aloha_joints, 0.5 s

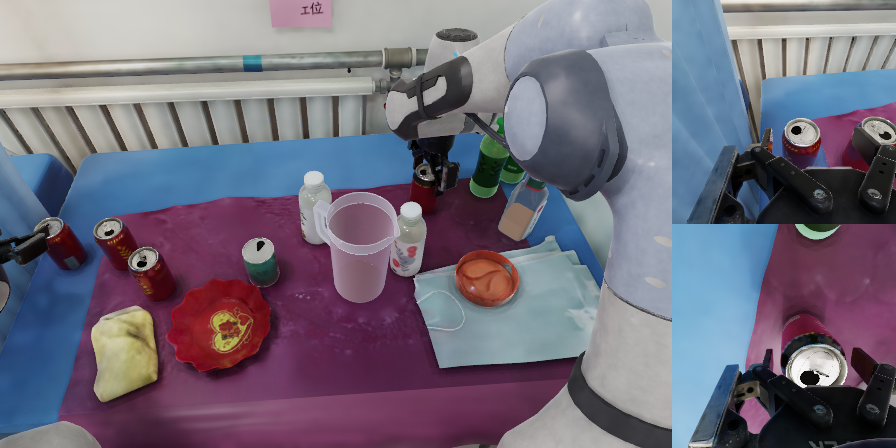R joints -1 31 5 -106 -3 136 -105, 642 -270 84, 0 1 -100, -94 -35 0, 88. L joints 25 2 9 -150 -125 135 -26, 500 518 168, 90 -9 -43, -10 -99 1, 88. Camera -70 -38 818, 64 -2 -77, -6 -100 -2
[0.434, 0.043, 0.161, -2.610, -2.180, 2.352, -0.451, 1.00, -0.026, 0.534, 0.087, -1.848, -0.048, 2.379, -1.840, 0.99]

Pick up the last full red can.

[0.432, 0.043, 0.164, -2.610, -2.180, 2.352, -0.451, 1.00, -0.025, 0.534, 0.087, -1.848, -0.048, 2.379, -1.839, 0.55]
